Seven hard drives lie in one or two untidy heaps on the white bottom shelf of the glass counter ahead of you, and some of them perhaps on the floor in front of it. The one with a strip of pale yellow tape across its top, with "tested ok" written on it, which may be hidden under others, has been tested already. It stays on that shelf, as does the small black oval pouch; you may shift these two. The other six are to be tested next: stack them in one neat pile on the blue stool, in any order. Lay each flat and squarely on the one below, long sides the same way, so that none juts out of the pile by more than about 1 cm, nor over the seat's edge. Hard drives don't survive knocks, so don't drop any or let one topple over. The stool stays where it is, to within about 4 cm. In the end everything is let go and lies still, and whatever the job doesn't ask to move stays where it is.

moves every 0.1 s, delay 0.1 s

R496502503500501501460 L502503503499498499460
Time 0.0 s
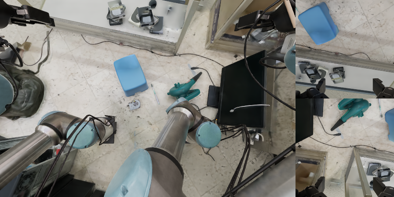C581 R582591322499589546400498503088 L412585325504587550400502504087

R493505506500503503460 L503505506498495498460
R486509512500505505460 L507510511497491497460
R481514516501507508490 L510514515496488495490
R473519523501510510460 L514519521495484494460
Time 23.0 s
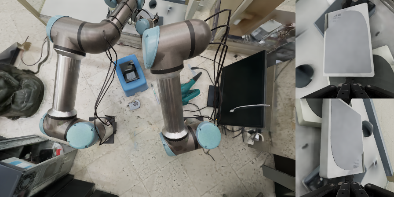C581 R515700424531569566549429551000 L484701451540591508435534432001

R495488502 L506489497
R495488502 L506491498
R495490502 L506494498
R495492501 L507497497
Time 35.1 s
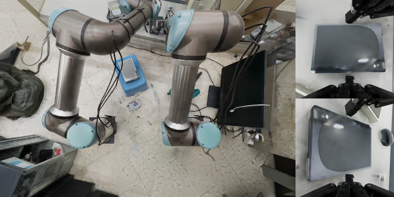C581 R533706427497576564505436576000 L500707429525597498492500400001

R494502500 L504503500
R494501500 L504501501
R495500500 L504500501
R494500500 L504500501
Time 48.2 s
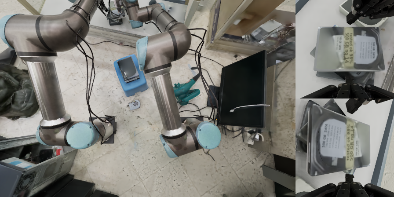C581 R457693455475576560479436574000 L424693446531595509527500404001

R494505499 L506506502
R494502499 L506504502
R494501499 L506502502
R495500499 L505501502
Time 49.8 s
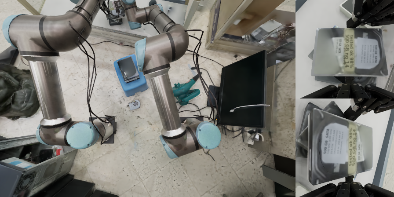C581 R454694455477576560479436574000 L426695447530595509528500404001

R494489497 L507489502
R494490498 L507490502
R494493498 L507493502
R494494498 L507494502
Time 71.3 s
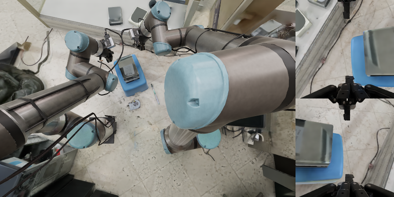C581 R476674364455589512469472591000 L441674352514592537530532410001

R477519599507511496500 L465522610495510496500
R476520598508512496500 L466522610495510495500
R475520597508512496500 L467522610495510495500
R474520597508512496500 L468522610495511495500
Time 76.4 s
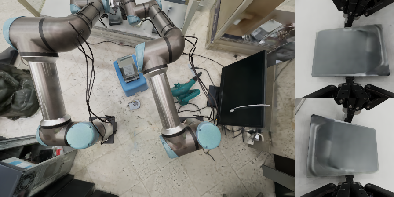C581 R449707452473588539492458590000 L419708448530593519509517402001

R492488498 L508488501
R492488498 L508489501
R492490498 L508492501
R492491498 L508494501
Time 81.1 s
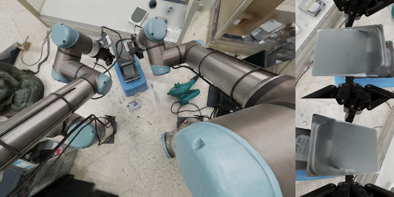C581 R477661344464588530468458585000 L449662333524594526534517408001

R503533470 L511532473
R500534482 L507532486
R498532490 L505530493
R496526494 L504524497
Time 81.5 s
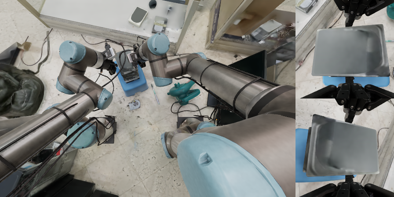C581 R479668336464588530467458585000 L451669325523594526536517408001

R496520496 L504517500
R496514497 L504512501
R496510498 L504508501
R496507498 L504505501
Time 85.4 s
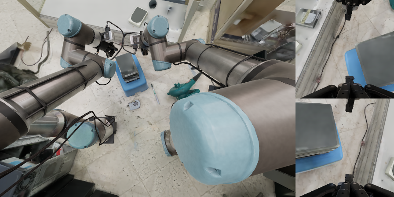C581 R487669357475591534492463593000 L450669354531591526508525404001

R506515542494534497500 L508515586511533499500
R503516544493534498500 L511515587511533498500
R501516546493534498500 L513516588510533498500
R500518554493533499500 L516518592509532497500
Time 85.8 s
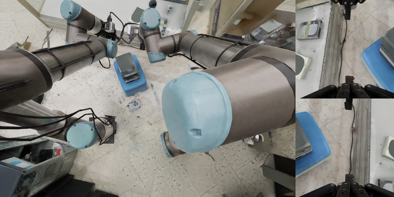C581 R489673367487593534518468593000 L452672375538589525481534408001

R499519560493533499500 L519519595509532497500
R501521573495525499500 L518521598507524497500
R504522584497518500500 L517523600505517498500
R507524593498510500500 L515524602503510499500
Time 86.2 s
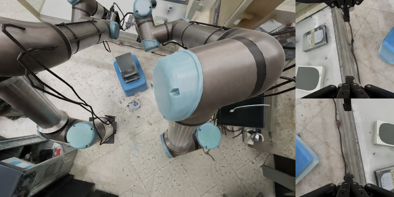C581 R489677381497595531542473587000 L457677398546586520460540418001

R510525599499505500500 L514525602502505499500
R512526602 L513525603
R512526603 L512526603
R512525597 L511525596
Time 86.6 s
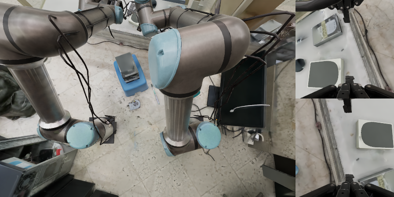C581 R491683404499595530547474584000 L460683423548586519455542421001

R512524591 L510524589
R511523578 L509523577
R509522568 L508522566
R507522550 L506521549
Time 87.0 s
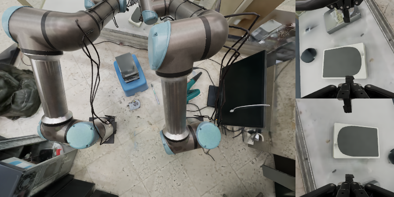C581 R494689426499595530547474584000 L463688445548585519455543421001

R505522536 L504521535
R504517523 L502516521
R503512513 L501511512
R502507507 L501506506
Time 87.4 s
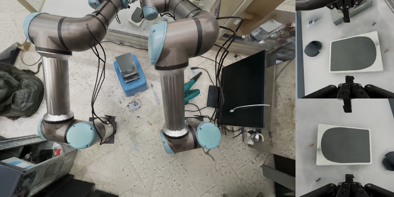C581 R495693436499595530547474584000 L464693454548585519455543421001

R501504504 L501503503
R501502503
R501501502
hold
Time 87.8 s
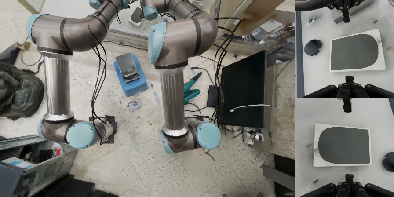C581 R496695437499595530547474584000 L465694455548585519455543421001

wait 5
R499505501 L501505500
R498510503 L501510500
R498517503 L502518500500499500500
R497523504 L502525500
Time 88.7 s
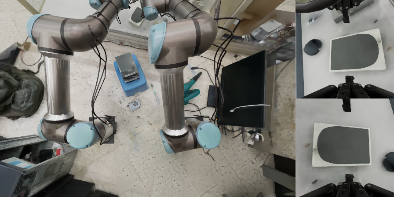C581 R496696438499596530547475584000 L465695455548585519456543421001

R497527503 L502528499
R497529502 L501530499
R496526502 L502528499
R496523502 L502525498
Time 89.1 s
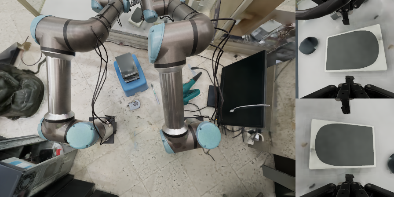C581 R496702438499596530547475584000 L465701455548585519456543421001

R495517502 L503519498
R495513502 L504514498
R495508502 L504509497
R495504502 L504505497
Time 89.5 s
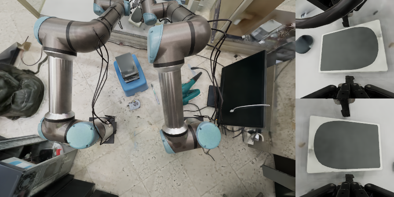C581 R495706439499596530547475584000 L466706455548585519456543421001

R495502502 L504503497
R495501502 L504502498
R495501502 L504500498
R495500502 L504499499
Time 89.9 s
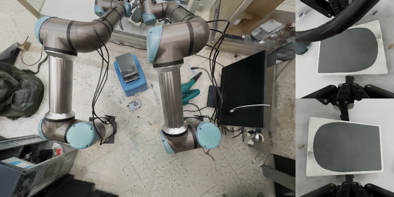C581 R494707440499595530547474584000 L467707454548585519456543421001

R495500502 L504499499
R495500502 L504498499
R494500502 L505498498
R493500502 L506498498
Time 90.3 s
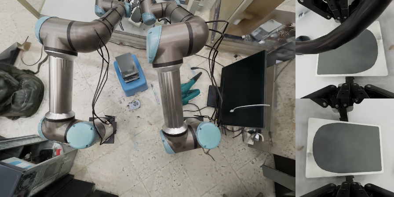C581 R493707440499596530547474584000 L467708454548586519456543421001

R493498501 L506496498
R493495501 L506494498
R493491500 L507490498
R493487500 L507486498
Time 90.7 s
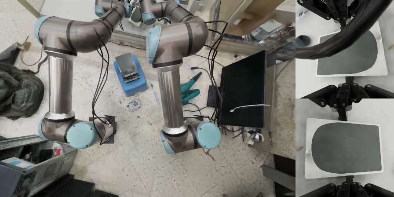C581 R493707440499596529547475584000 L467707454548586520457543421001

R493487501 L507488498
R493487501 L506490498
R493489501 L506493499
R494491501 L506495499
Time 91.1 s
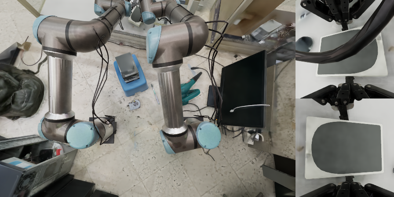C581 R493707440500596529547475584000 L467705454548586520457543421001

R494492501 L506496499
R494492501 L506497499
R493493501 L506497499
R493493501 L506497499
R493493501 L506497499
R493493501 L506497499
R493493501 L506497499
R493493501 L506497499
R493493501 L506497499
R493493501 L506497499
R493488499501498501500 L506492496
R493483496 L505487493
R492477489501497501500 L504481485500499500500
R492472482501496501500 L503476478
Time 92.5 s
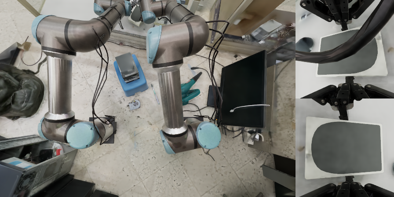C581 R493705440500596529547475585000 L467704453548586520457543421001

R491468472501495501500 L502472467500496500500
R490465464502494501500 L500469458500495500500
R489462454502491501500 L498466447500493500500
R489461447502490501500 L497464437500491499500
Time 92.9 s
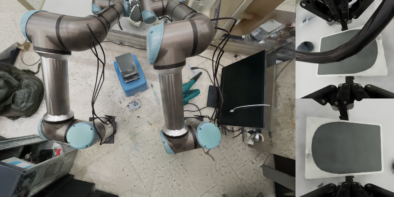C581 R493699434499596529544475586000 L466698446547586521459542419001

R488460440501487501500 L496463429500489499500
R488460437501486501500 L495463424500487499500
R488460435501484501500 L494462421500486499500
R488460434501483501500 L494462419500485500500
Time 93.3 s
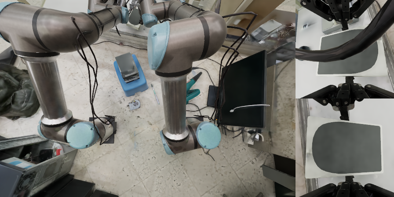C581 R492691420496596529536475590000 L464690431545586525467542416001

R488460434501482501500 L493462418500484500500
R487460434501482501500 L493463418501484500500
R487461434501481501500 L493463418501483499500
R487461435501481501500 L494463418501482499500
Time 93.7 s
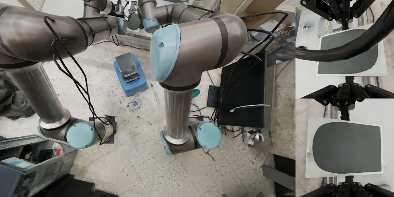C581 R490682405492596528524475594000 L461681412540586531478542412001

R487462435501481501500 L494463418501482499500
R487462435500480501500 L494463418501482499500
R487462435500480501500 L494463419501482499500
R487462434500480501500 L494463419501482499500
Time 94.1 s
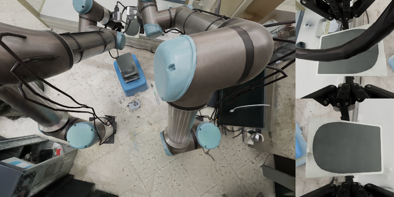C581 R488673390488596527509474596000 L458673392535586537492542410001

R486462434500480501500 L494463419501482499500
R486463434500481501500 L494463419501482500500
R486463433500481501500 L494463419501482500500
R486463433500481501500 L495463419501483500500
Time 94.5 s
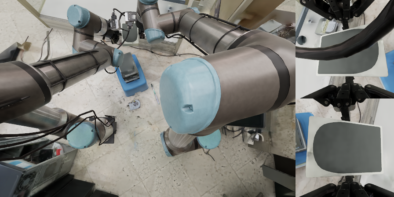C581 R486665375484596524494475597000 L456664372529586542506542410001

R485463432500482501500 L495463419500484499500
R485463431500483501500 L494463419500484499500
R485464430500484501500 L494464419501485499500
R485465429500485501500 L494466419501486499500
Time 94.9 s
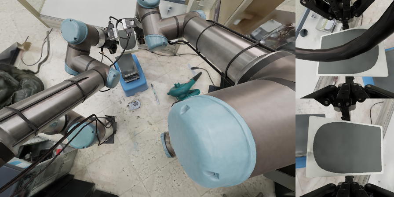C581 R483656359481596521480475595000 L454655353523586546519542411001

R486477428500486501500 L494478420501487499500
R486489427500487501500 L494490421501489499500
R488512442500490501500 L495513439501492499500
R490532457500493501500 L496532457501494499500
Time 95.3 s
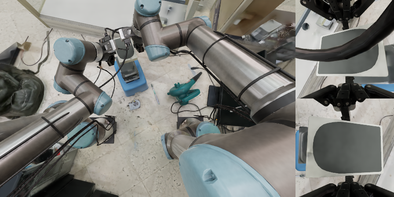C581 R481650343478596519469475592000 L453650333517586548529542414001

R493542473500495501500 L498543475501497499500
R494547484500497501500 L500547487
R496543491 L501541494
R496538494 L501536498
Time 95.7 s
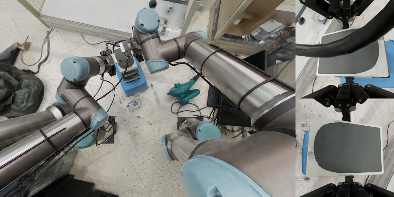C581 R479659336477596518465474590000 L451659325516586549532542415001

R496528496 L501526499
R496521497 L501519500
R497515497 L501512501
R497511497 L502508501
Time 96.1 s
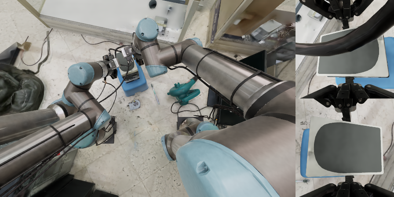C581 R479666335477596518465474590000 L451667324516586549532542415001

R497508497 L502505501
R497506497 L502504501
R497504497 L502502501
R497503498 L502500501
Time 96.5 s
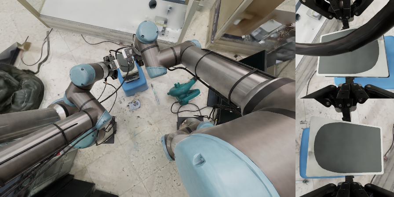C581 R479669335477596518465474590000 L451669324516586549532542415001

R497501498 L502499501
R497501498 L502498501
R497500497 L502498501
R497500497 L502498501
R497500497 L502498501
R497500497 L502498501
R497500498 L502498502
R497500498 L502498502
R497500498 L502498502
R497500498 L502497502
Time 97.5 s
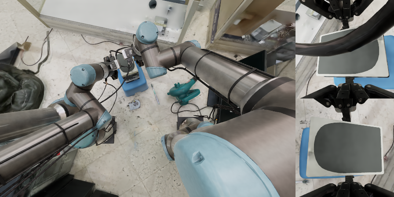C581 R479669335477596518465474590000 L451669324516586549532542415001

R497500498 L502497501
R497500498 L502497501
R497501498 L502498501
R497501498 L502498501
R499501498 L500499501
R501501499 L498499500
R503501500 L496499499
R505501501 L494498498
R507500502 L492499497
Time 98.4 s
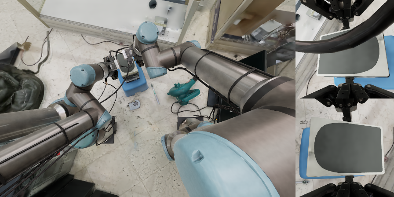C581 R479670335476596518465474590000 L451669324516586549532542415001

R509500503 L490499497
R507493502 L492494497
R505487501 L494489498
R504477501 L495478498
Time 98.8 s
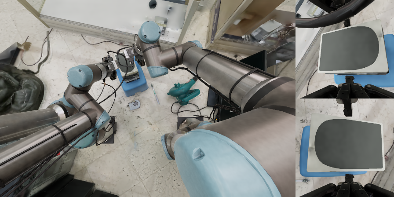C581 R481670336476596518465475590000 L449669324517585549532542415001

R503468502 L496469499
R505458503501500500540 L494459498500500500540
R507450503501500500540 L492451498500500500540
R510444504501500500540 L489445496500500500540
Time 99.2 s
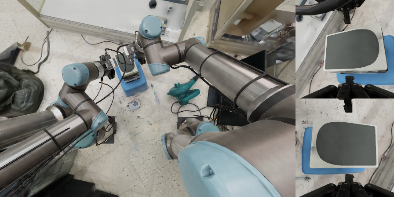C581 R482663336476596518465475590000 L448662323516586549532542415001

R513441505500500500540 L486442495500500500540
R515444506500500501540 L484445494500500500540
R516448506500500501528 L483449493500500500535
R514457505500500501520 L485458494500500500520
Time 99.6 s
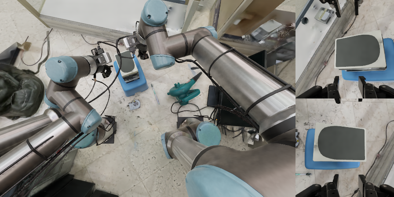C581 R485650337476596518465475590040 L445649322516586549532542415040

R513464505501500500519 L486465494500500500519
R509475503501500500505 L490476496500500500514
R506483502 L493484497
R503490501 L496491499
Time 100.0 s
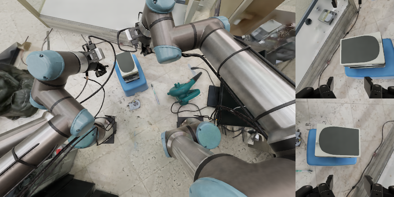C581 R488642338476595518465474590060 L442641321516586549532542415060

R502494501 L498495499
R501496500 L499497500
R500497500
R500498500
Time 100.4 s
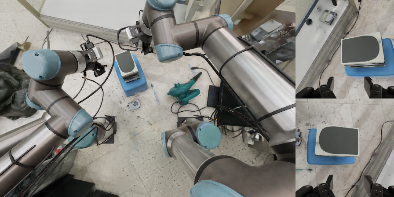C581 R488640338476595518465474590060 L442639321516586549532542415060

hold
hold
hold
hold
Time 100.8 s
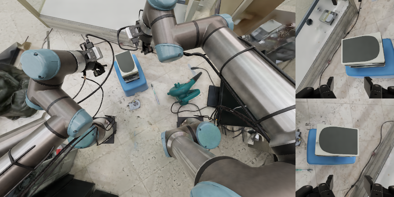C581 R488639338476595518465474590060 L442639321516586549532542415060

hold
hold
hold
hold
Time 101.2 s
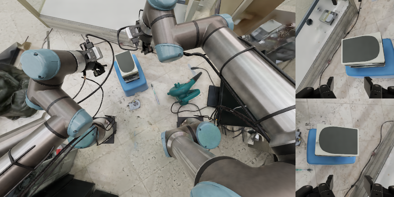C581 R489639338476595518465474590060 L442639321516586549532542415060

hold
hold
hold
hold
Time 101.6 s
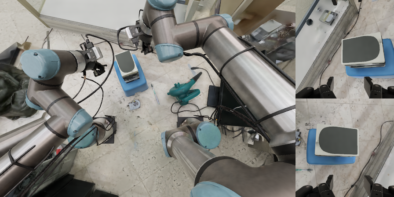C581 R488639338476595519465474590060 L442639321516586549532542415060

hold
hold
hold
hold
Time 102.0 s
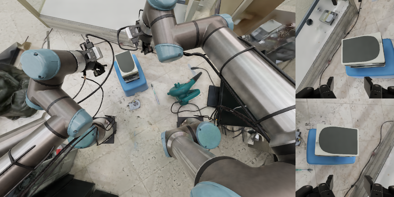C581 R488639338476595519465474590060 L442639321516586549532542415060

done
